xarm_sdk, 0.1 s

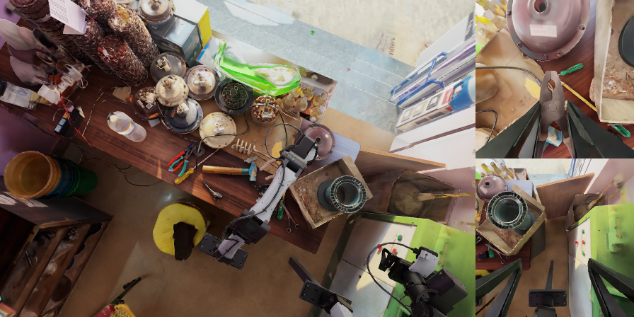R 275 -283 303, 48 0 -88, 0 -100 0, 98. L 476 139 123, 27 -9 -96, -63 -77 -10, 37. Camera 234 277 1196, 14 6 -99, 41 -91 0
right.set_servo_cartesian([275.5, -282.9, 302.7, -179.9, -28.9, 0.0])
right.set_gripper_position(849)
left.set_servo_cartesian([476.3, 139.3, 123.4, -173.9, -15.3, -41.2])
left.set_gripper_position(322)

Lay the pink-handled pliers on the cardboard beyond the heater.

right.set_servo_cartesian([275.5, -282.9, 303.0, -179.9, -29.0, 0.0])
right.set_gripper_position(850)
left.set_servo_cartesian([489.2, 156.4, 128.0, -170.8, -18.4, -58.6])
left.set_gripper_position(0)
